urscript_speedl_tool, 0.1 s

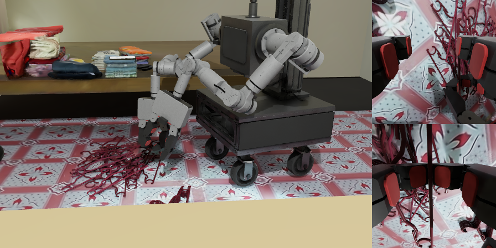R -173 849 1897, -4 99 -11, 93 0 -37, 2. L -152 759 1710, -38 92 4, -75 -33 57, 106. Camera 964, 0 34 94, 100 0 0

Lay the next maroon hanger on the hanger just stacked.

speedl(in_tool([-0.194, 0.234, 0.029, 0.05, -0.08, 0.42]), a=5) # right
rq_move(255) # right
speedl(in_tool([0.000, 0.000, 0.000, 0.00, 0.00, 0.00]), a=5) # left
rq_move(1) # left
